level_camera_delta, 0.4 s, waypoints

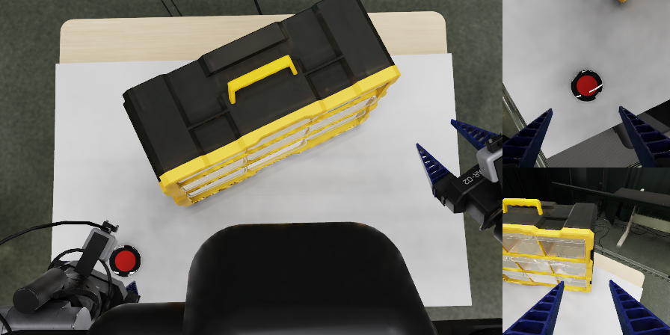R 273 893 193, -52 41 75, 82 0 57, 62. L -253 1131 -5, 14 94 31, 92 0 -40, 91. Camera 1208, 0 99 16, 100 0 0

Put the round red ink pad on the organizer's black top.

R500500500500500500501 L511560519500500500501
